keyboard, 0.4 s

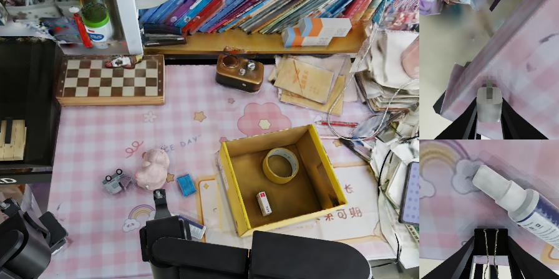R -34 755 84, 0 100 0, 98 0 20, 38. L -287 752 82, 0 100 0, 71 0 71, 25. Camera 772, 7 90 42, 100 -8 0

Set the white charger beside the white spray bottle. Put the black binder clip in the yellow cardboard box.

R> r15 w1 i1 j1 x38 L> r12 i1 j1 x25
